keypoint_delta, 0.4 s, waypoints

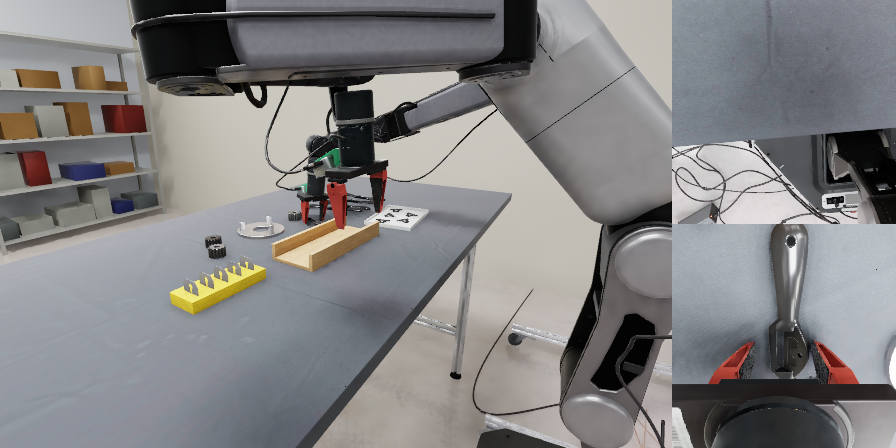R -70 339 1132, -8 100 2, -82 -6 -57, 55. L 44 169 596, 9 100 1, 64 -7 77, 98. Camera 353, 0 30 95, 100 0 0

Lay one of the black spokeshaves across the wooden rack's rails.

R502506499473499483524502518
